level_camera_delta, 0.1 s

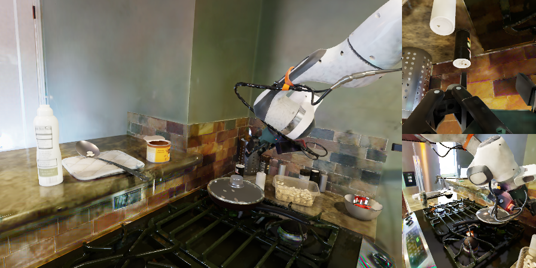R 234 258 901, -32 78 53, -86 -1 -51, 63. Camera 447, 2 21 98, 100 -8 0

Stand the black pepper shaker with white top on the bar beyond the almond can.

R506549571515504506499
